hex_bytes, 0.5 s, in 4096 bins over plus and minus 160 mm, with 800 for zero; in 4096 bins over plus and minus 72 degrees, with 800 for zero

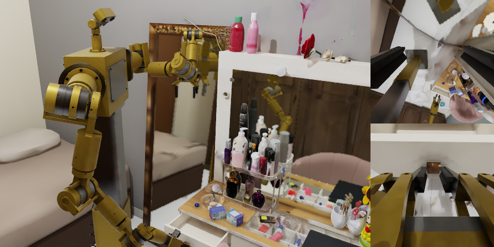R 1 1053 1236, 40 70 59, 82 1 -57, 25. L 1 547 1937, -1 100 1, 100 1 -10, 91. Camera 1104, 0 34 94, 100 0 0

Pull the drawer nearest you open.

69D80366F7F07EA7EDDDF800800800800800800000
